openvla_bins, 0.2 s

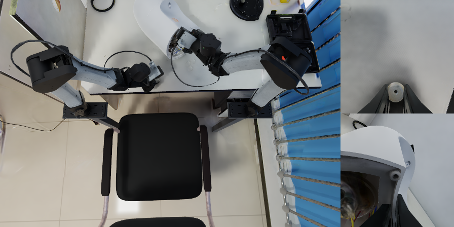R 54 -360 800, -55 -77 31, 54 -62 -57, 7. L -70 -166 923, 58 -17 80, 50 85 -18, 19. Camera 879, 0 -22 -98

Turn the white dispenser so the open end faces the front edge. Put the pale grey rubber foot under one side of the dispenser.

131 128 129 116 114 151 0 124 117 115 129 131 133 35
